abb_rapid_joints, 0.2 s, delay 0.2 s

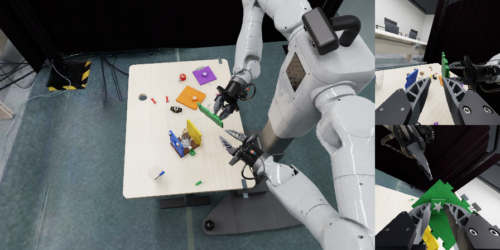R joints -47 -13 -20 -132 -10 -3 -36, 265 -46 241, 60 78 -17, 61 -32 73, 30. L joints 5 -14 66 -133 -53 -42 16, 251 54 255, 60 -78 -16, -72 -62 32, 24. Camera 428 470 1071, -4 -50 -86, -100 9 0
T_ROB_R: MoveAbsJ [-47.3,-13.1,-20.1,-131.8,-10.1,-2.7,-35.9], vmax, fine, tool0;
T_ROB_R: g_MoveTo 29.8;
T_ROB_L: MoveAbsJ [4.7,-14.3,66.3,-133.2,-53.2,-41.7,16.2], vmax, fine, tool0;
T_ROB_L: g_MoveTo 24.2;

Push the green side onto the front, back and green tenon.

T_ROB_R: MoveAbsJ [-47.1,-14.2,-19.8,-131.5,-9.5,-2.1,-35.7], vmax, fine, tool0;
T_ROB_R: g_MoveTo 0.0;
T_ROB_L: MoveAbsJ [4.7,-14.3,66.3,-133.4,-53.5,-41.7,16.1], vmax, fine, tool0;
T_ROB_L: g_MoveTo 23.8;
